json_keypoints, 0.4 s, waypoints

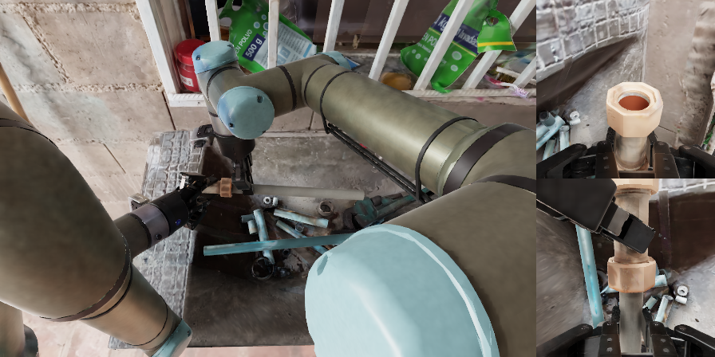R 465 30 241, -25 -15 -96, 97 -6 -24, 23. L 465 115 236, 72 -52 -47, 52 -5 85, 32. Camera 78 2 892, 53 -2 -85, -2 -100 2
{"right": {"points": [494.3, 47.9, 355.8, 443.8, 31.5, 246.0, 485.9, 29.1, 235.6]}, "left": {"points": [379.4, 177.5, 292.1, 478.9, 113.9, 258.4, 451.7, 116.5, 213.7]}}

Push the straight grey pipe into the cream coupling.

{"right": {"points": [481.5, 56.5, 359.9, 453.6, 38.1, 244.2, 473.4, 36.8, 241.4]}, "left": {"points": [379.5, 177.6, 292.1, 470.6, 114.7, 244.6, 460.1, 115.8, 227.4]}}
